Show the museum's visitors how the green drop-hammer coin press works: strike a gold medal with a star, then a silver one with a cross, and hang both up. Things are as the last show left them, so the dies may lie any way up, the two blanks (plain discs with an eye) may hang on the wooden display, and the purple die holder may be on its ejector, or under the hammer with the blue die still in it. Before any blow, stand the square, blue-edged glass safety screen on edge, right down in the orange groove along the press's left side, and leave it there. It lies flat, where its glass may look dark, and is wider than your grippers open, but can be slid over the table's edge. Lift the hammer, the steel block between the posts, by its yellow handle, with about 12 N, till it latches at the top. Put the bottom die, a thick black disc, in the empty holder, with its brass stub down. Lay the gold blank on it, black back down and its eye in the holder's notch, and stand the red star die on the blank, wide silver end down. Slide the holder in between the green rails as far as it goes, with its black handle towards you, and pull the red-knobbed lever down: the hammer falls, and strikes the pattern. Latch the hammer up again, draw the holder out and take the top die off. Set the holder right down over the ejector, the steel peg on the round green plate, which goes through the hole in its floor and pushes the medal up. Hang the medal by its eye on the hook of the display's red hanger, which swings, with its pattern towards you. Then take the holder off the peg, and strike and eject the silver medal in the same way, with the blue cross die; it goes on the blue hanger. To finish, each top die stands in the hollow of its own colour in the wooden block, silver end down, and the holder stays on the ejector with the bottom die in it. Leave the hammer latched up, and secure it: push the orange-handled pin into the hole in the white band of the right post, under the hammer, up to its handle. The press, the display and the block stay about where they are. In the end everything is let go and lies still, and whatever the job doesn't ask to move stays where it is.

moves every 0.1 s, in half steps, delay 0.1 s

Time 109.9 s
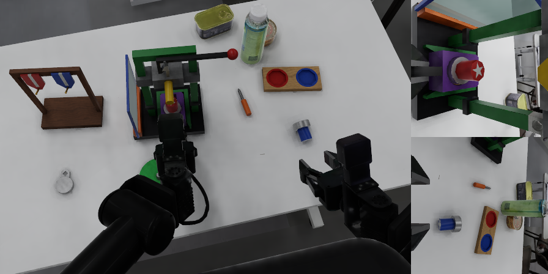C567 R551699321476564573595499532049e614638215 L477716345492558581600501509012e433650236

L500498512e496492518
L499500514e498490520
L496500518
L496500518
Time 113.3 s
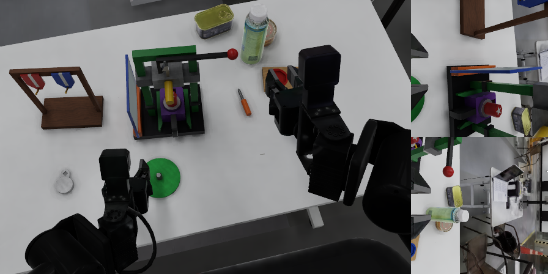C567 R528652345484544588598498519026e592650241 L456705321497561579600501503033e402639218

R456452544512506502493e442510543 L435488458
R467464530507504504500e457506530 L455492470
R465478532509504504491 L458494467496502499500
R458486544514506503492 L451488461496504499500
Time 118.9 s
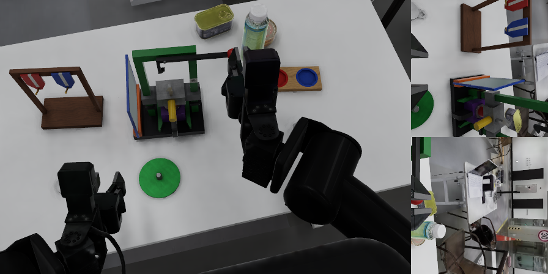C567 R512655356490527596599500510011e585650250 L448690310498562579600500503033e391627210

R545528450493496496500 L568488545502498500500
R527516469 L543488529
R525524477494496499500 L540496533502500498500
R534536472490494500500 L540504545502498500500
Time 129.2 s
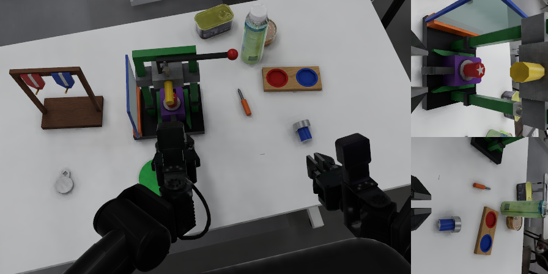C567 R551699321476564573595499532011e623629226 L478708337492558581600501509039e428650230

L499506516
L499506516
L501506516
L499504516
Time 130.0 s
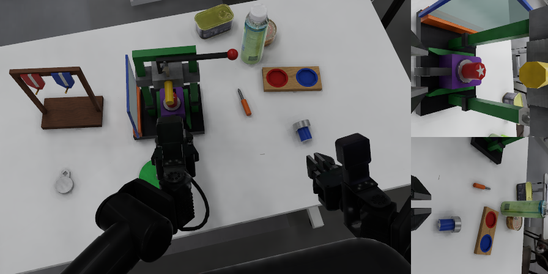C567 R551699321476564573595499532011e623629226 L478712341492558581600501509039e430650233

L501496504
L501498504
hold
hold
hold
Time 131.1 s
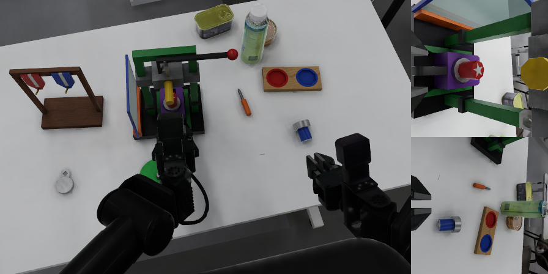C567 R551699321476564573595499532011e623629226 L477714345493557582600501509039e433650235

L498506512
L497506514
L498506512
L500504508500500500486
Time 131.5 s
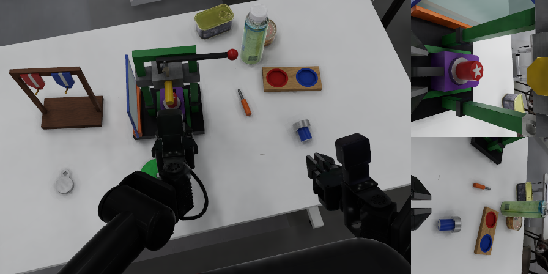C567 R551699321476564573595499532011e623629226 L477715347493557582600501509039e434650237

L499502504500500500486e493492513
L500500502500500500464e489492512
L496500499500500502472
L496500497500498500485
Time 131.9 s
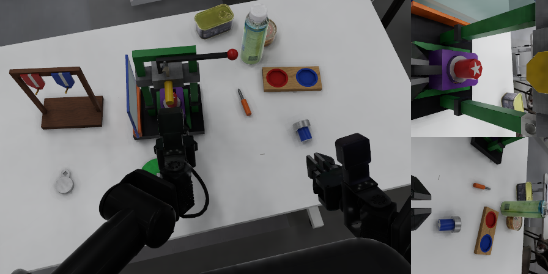C567 R551699321476564573595499532011e623629226 L477715348493557582600500509014e434649239

L498500498500500500489
L498500498500500500489
L498500498500500500489
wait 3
R469498504498490500506 L502500492
R439494508496480499506 L502498482
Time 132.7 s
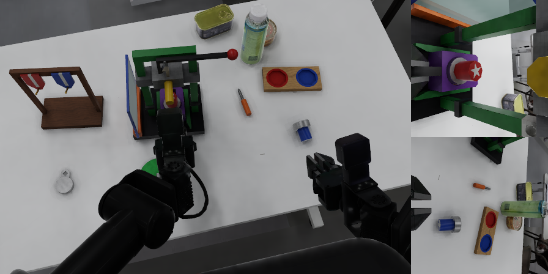C567 R550699321475565572594499534011e622630227 L477715347493557582600500509012e433649238

R428488514496478499505 L503496478
R425486515498478498510 L504498472
R421486514498478498509 L503500468
R425486515498478500506 L503502464
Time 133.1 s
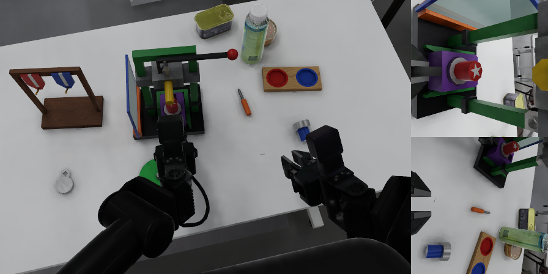C567 R537698322466568565588498548021e618633234 L478715343492557582600500509012e431650235

R427486518498478500511 L503500464
R427488516496478497510 L503498464
R427486516496480497507 L503498466
R427486516498478498511 L504498460
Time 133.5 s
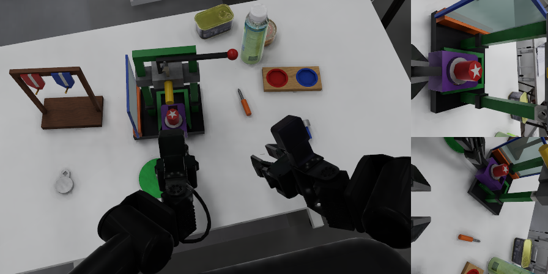C567 R523697323457571556579499561033e611638243 L478715336492557582600500509012e428651231

R423486515498476498509 L505498454
R427488516496478497506 L506500452
R429486516496480499510 L502502451500506500490
R436488513498482498510 L501500455500510500490
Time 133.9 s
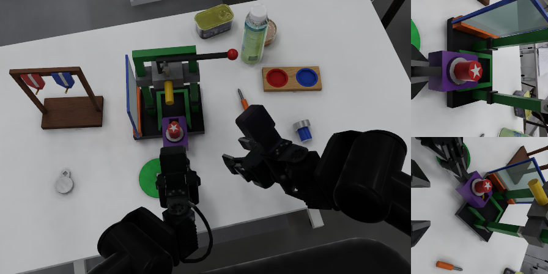C567 R508695325450573547568499573044e603640253 L479715327493557582600500508012e425651225

R445490511500484498507 L498500463500508500490
R455492509498486500500 L500500471500508500490
R472494508498492500500 L502498480
R486496507e484504507 L500498482500508500490
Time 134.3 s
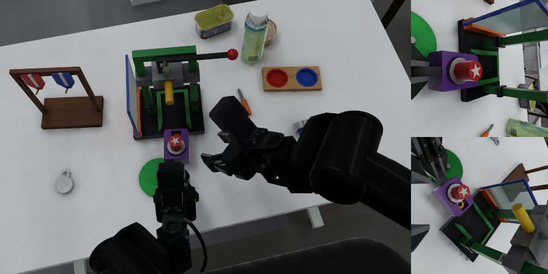C567 R499694326446574540560500580052e597640261 L479715320498558582600500503012e420650221

R494498501 L500498482502512500490
L496500481502512500490
L497502483500510500490
L499498485500510500490
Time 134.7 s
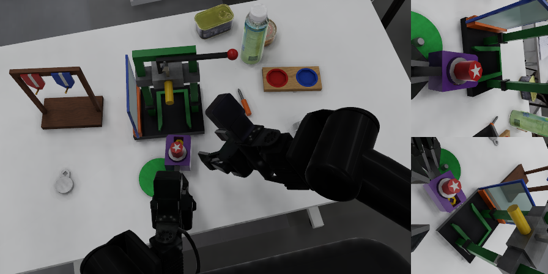C567 R498693327446575540559500580052e595641261 L479715316504557582600500495012e417648219

L499498485500510500490
L497500485500510500490
L498500489500508500490
L499500496
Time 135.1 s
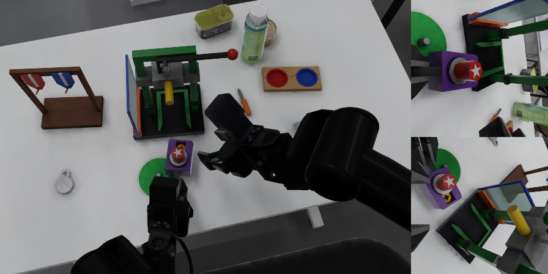C567 R498693327446574540559500580052e595641261 L479715313509558581599500489012e413647218

hold
hold
hold
R471506500500488500500
R445512501500478500500
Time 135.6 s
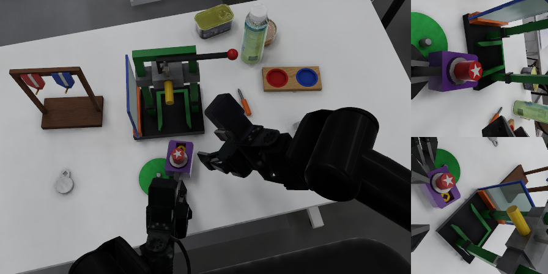C567 R496694327446574539558500581052e594641262 L479715313510558581599500488012e413646218

R440510506502478498500
R466504507502488498500
R474502505500490500500
R473506505500490500500
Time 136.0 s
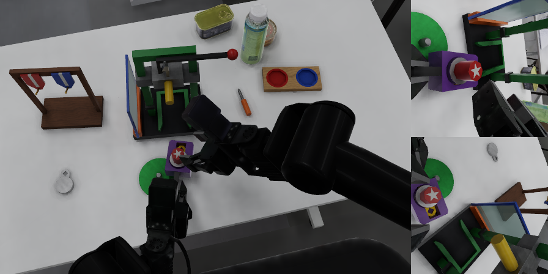C567 R487695327441574532548500588052e589640268 L479715313510557581599500488012e413646218

R471504504502490498500
R477504503502490498500
R483502505500492500500
R487504505500494500500
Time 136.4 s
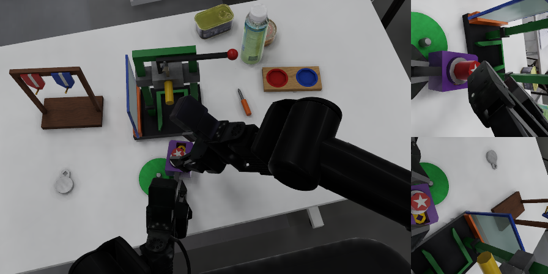C567 R482696326439575527541500591052e585639271 L479715313510557581599500488012e413646218

R485502505
R485504503502496498500
R485502503500494500500
R491502504
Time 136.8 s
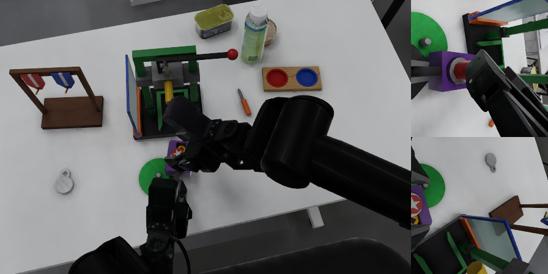C567 R479697327438574525538500592052e583638272 L479715313510557581599500488012e413646218

R497500505
hold
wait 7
R502514500
R502526500
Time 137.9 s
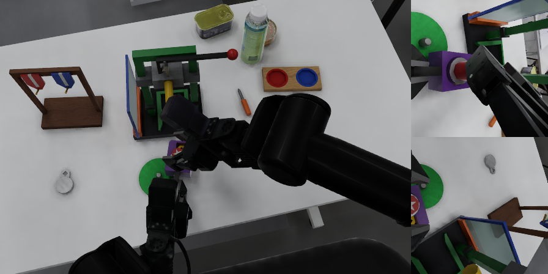C567 R478697327438574525537500593052e582638273 L479715313510557581599500488012e413646218

R504532499
R503528496500502498500
R503520496
R499516494
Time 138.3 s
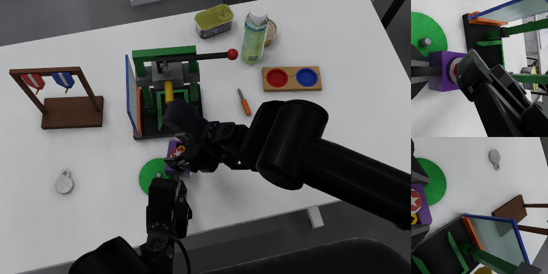C567 R478702328438574526538499593052e581639272 L479715313510557581599500488012e413646218

R501518496
R501518496
R503516496
R501510496498500500490
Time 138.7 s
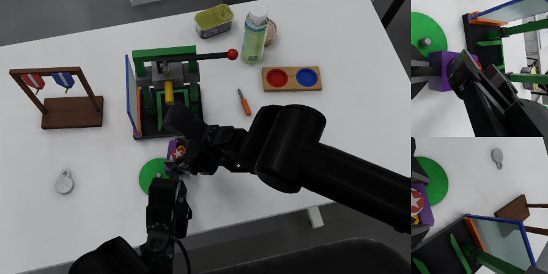C567 R478705328439574526538499593052e581640271 L479715313510557581599500488012e413646218

R501508496498500500490
R499504496498500500460
R501500496500500500460
R501500496500500500468
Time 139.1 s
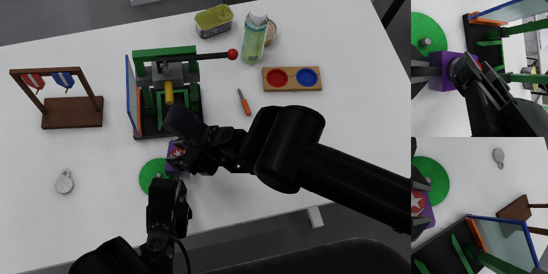C567 R478705328439575526538499593029e581640271 L479715313510557581599500488012e413646218

R502500498500500500475
R502502498500500500475
R502502498500500500475
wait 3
R502490500
R502480500
R501460504
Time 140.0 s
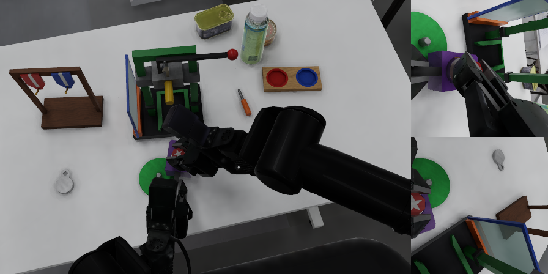C567 R478705327439575525538499593026e581640271 L479715313511557581599500487012e413646218

R501446506500502502490
R521458529502512502490
R543478550502520500490
R556494555500524500490
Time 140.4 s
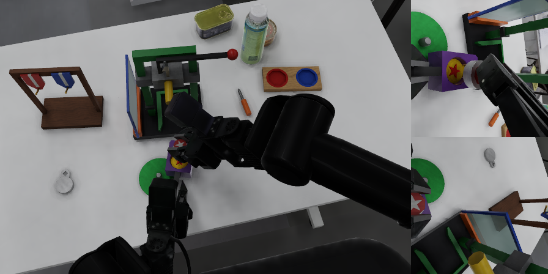C567 R481697330440574529543499591026e583639272 L479715313510557581599500488012e413646218

R534496534500516500490
R536500534500516500490
R544500542500522502490
R556500555500526500490
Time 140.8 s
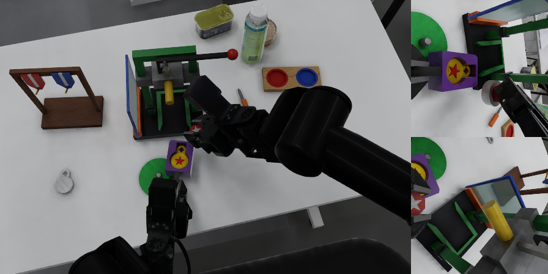C567 R490696338444574537554499584026e586639271 L479715313510557581599500488012e413646218

R537500536498518500490
R537500536500516500490
R546502544500520502490
R555504552500526502490
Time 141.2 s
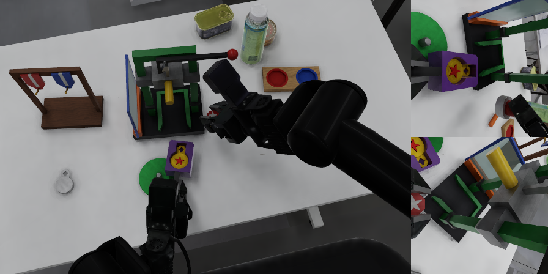C567 R499697347450574544565499576026e587639269 L479715313510557581599500488012e413646218

R539502537500518500490e493508493
R535504536500516500490
R540508543500522502490
R551510551500526502490
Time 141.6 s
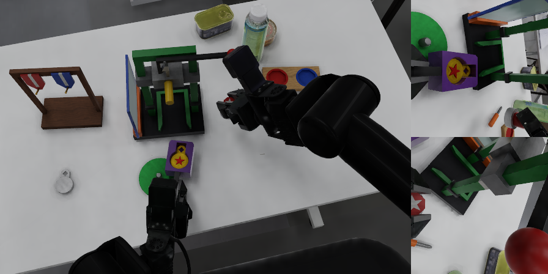C567 R508697356457574551576499565026e587640268 L479715313510557581599500488012e413646218

R532508533498516502490
R532510533498516502490
R540512545500520502490
R550514553502524502490
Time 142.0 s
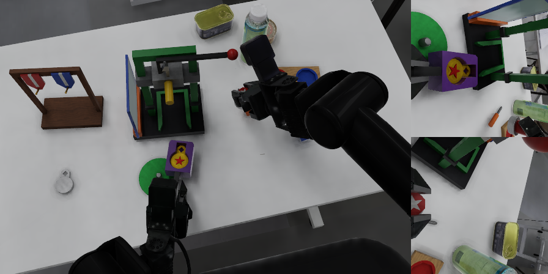C567 R517700363464575556584500554026e585641268 L479715313510557581599500488012e413646218

R533508537502516500490
R533510536500516500490
R540512545500522502490
R550516553500524500490
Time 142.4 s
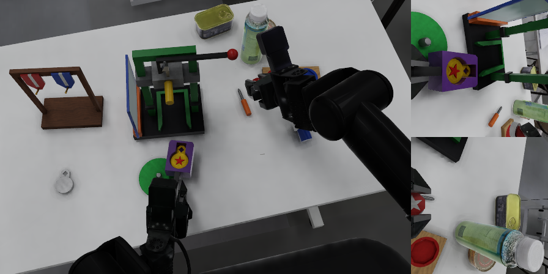C567 R526704371472575561591500542026e583641269 L479715313510557581599500488012e413646218

R531510537502516500490
R529508537502516502490
R533510539500518502490
R537510538500518500490
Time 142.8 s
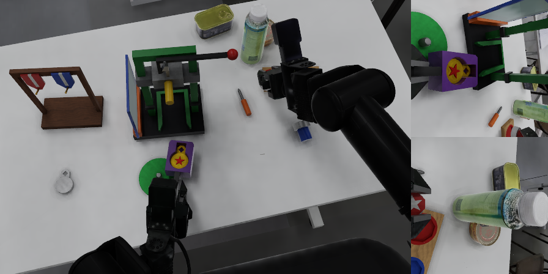C567 R534707379480574564595500530026e579640272 L479715313510557581599500488012e413646218

R526504534502514500490
R519506526500510500490
R509502516500506502490
R503502513502504502490
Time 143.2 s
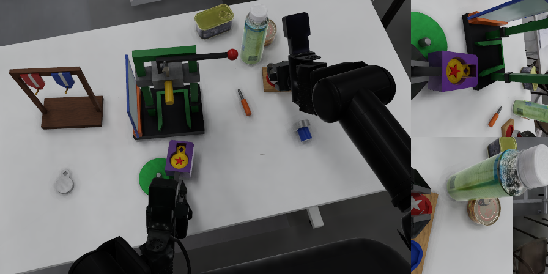C567 R540709385486575565598499521026e576638275 L479715313510557581599500488012e413646218

R504508511
R504510509500504500490
R502510509
R500508510
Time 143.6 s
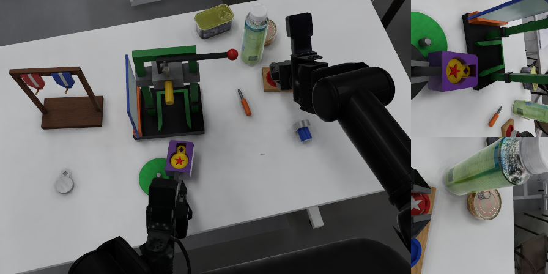C567 R542711386488574566598500519026e574637276 L479715313510557581599500488012e413646218

R502508509500504500490
R500506508
R495502505
R497496504
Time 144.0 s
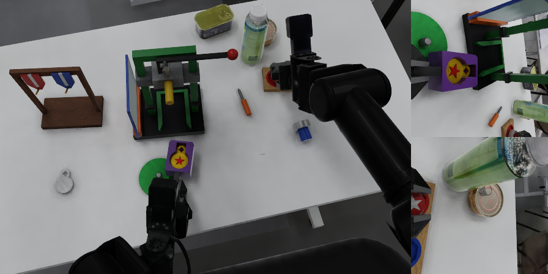C567 R543714387489575566599499517026e572637277 L479715313510557581599500488012e413646218

R495496503
R495496503
R495498503
R495496503
R496498501
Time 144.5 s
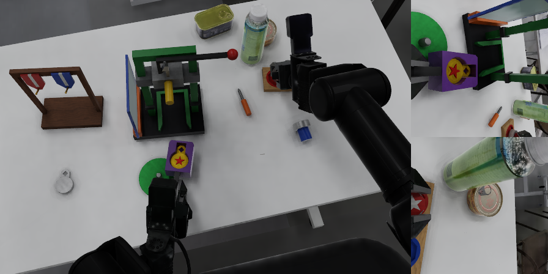C567 R542713388489575566599499517026e572637277 L479715313510557581599500488012e413646218

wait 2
R496502501502500500490
R493506503504500503490
R496512499
R501514496
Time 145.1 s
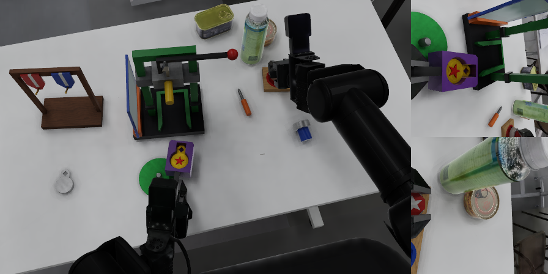C567 R541713388488573567599500517026e571637277 L479715313510557581599500488012e413646218

R501512496
R500510498
R500506498
hold
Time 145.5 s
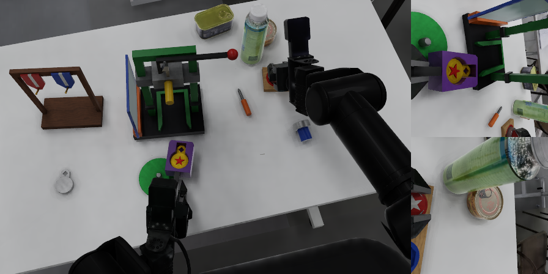C567 R541715388488573567599501517026e570637277 L479715313510557581599500488012e413646218

hold
hold
R502502500500500500527 L486474491500490500490
R500502500500500500527 L471450482500480500490
R500502498500500498523 L481462484500488500490
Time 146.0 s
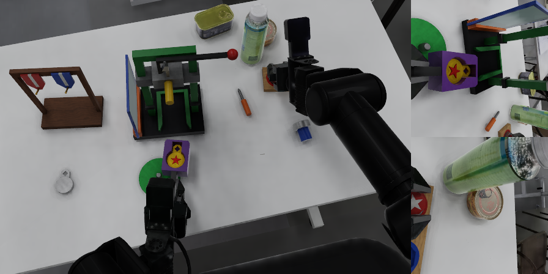C567 R541715388488573567599501517037e571637277 L477711312506557582600500493012e412646217

R504480480500500500507 L475506474498484500490
R506460462 L456536464498472502490
R512472472 L472532470498480500490
R512478462 L497514485498494498490
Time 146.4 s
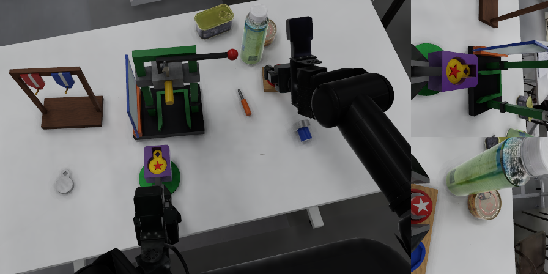C567 R541710384488573567599500517052e576640273 L469712308493557582600501508012e411646212

R512474443500498500500
R514478452
R513490448502496498500
R513494435504496501500
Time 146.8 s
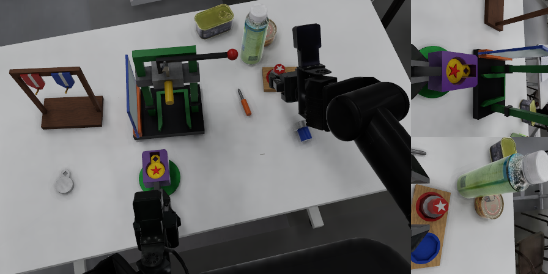C567 R542705375487572568598500518052e585643264 L469713307492558581600500510012e412646211

R516498424504496501500
R518498422502496500500
R516496424502494500500
R518496424504494499500
